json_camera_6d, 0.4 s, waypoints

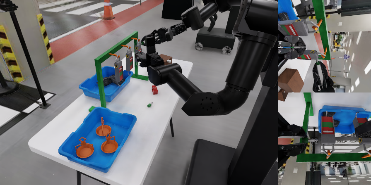R 30 -325 1252, -89 24 39, -40 -83 -39, 18. L -6 -221 1119, -36 -41 84, 93 -23 29, 0. Camera 721, 0 -83 -57
{"right": {"position": [0.030, -0.325, 1.252], "rotation": [-0.228, 0.502, -0.834, -0.399, -0.830, -0.390], "gripper": 0.018}, "left": {"position": [-0.006, -0.221, 1.119], "rotation": [-0.070, -0.883, -0.465, 0.929, -0.227, 0.292], "gripper": 0.000}}

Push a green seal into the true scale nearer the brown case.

{"right": {"position": [0.030, -0.325, 1.253], "rotation": [-0.228, 0.501, -0.835, -0.398, -0.830, -0.390], "gripper": 0.003}, "left": {"position": [-0.009, -0.233, 1.131], "rotation": [-0.052, -0.875, -0.481, 0.938, -0.208, 0.276], "gripper": 0.000}}
